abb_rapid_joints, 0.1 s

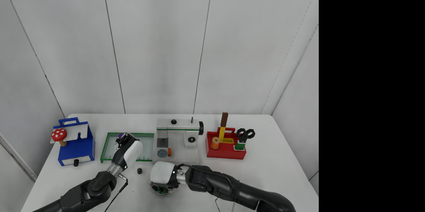R joints -44 -29 64 -5 -42 -6 31, 382 2 10, -29 5 -96, 27 96 -3, 34, tips -60 125 174, -54 182 167, -41 122 106, -59 127 97, -85 124 93. L joints -31 39 -53 -17 129 -3 -31, 528 168 173, 85 51 -13, 52 -85 4, 23, tips -6 130 184, -6 174 180, 5 124 115, 24 130 113, 45 130 116. Camera 9 5 828, 74 1 -67, 0 -100 -1
T_ROB_R: MoveAbsJ [-43.9,-29.2,64.1,-4.9,-41.6,-5.9,30.9], vmax, fine, tool0;
T_ROB_R: g_MoveTo 33.9;
T_ROB_R: Set_thumb [-59.8,125.3,173.8];
T_ROB_R: Set_index [-54.4,182.3,166.6];
T_ROB_R: Set_middle [-40.7,121.9,105.7];
T_ROB_R: Set_ring [-58.5,127.2,97.3];
T_ROB_R: Set_little [-85.2,123.8,92.7];
T_ROB_L: MoveAbsJ [-31.5,38.8,-53.4,-17.4,128.8,-2.9,-31.0], vmax, fine, tool0;
T_ROB_L: g_MoveTo 23.3;
T_ROB_L: Set_thumb [-5.7,130.3,184.5];
T_ROB_L: Set_index [-5.7,173.9,179.5];
T_ROB_L: Set_middle [4.7,123.7,114.7];
T_ROB_L: Set_ring [23.5,129.7,112.8];
T_ROB_L: Set_little [44.6,130.1,116.3];

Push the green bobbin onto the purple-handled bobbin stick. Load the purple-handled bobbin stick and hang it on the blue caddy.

T_ROB_R: MoveAbsJ [-43.7,-29.1,64.4,-5.2,-42.0,-5.0,31.1], vmax, fine, tool0;
T_ROB_R: g_MoveTo 0.0;
T_ROB_R: Set_thumb [-59.9,125.2,173.8];
T_ROB_R: Set_index [-54.4,182.1,166.6];
T_ROB_R: Set_ring [-58.5,127.3,97.2];
T_ROB_R: Set_little [-85.2,123.8,92.6];
T_ROB_L: MoveAbsJ [-31.0,40.6,-54.8,-18.6,131.8,-2.8,-29.9], vmax, fine, tool0;
T_ROB_L: g_MoveTo 0.0;
T_ROB_L: Set_thumb [-5.7,130.2,184.5];
T_ROB_L: Set_index [-5.7,173.7,179.5];
